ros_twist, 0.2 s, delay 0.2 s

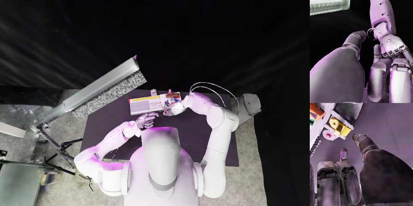R 461 -112 97, 23 8 -97, 17 -98 -4, 26, tips -44 -78 198, -43 -112 198, -26 -79 97, -5 -80 91, 14 -85 82. L 375 34 240, -9 -78 62, 51 -57 -65, 31, tips -43 82 193, -43 123 194, -22 83 95, -3 85 90, 15 90 78. Camera 7 29 1301, 40 1 -91, 1 -100 -1

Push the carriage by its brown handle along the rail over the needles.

right_twist: {linear: {x: 0.000, y: 0.002, z: -0.001}, angular: {x: 0.00, y: 0.00, z: 0.00}}
right_gripper: {position: 0.029}
right_thumb: {thumb_x: 0.000, thumb_y: 0.000, thumb_z: 0.000}
right_index: {index_x: 0.000, index_y: 0.000, index_z: 0.000}
right_middle: {middle_x: 0.000, middle_y: 0.000, middle_z: 0.000}
right_ring: {ring_x: 0.000, ring_y: 0.000, ring_z: 0.000}
right_little: {little_x: 0.000, little_y: 0.000, little_z: 0.000}
left_twist: {linear: {x: 0.000, y: 0.000, z: 0.000}, angular: {x: 0.00, y: 0.00, z: 0.00}}
left_gripper: {position: 0.033}
left_thumb: {thumb_x: 0.000, thumb_y: 0.000, thumb_z: 0.000}
left_index: {index_x: 0.000, index_y: 0.000, index_z: 0.000}
left_middle: {middle_x: 0.000, middle_y: 0.000, middle_z: 0.000}
left_ring: {ring_x: 0.000, ring_y: 0.000, ring_z: 0.000}
left_little: {little_x: 0.000, little_y: 0.000, little_z: 0.000}
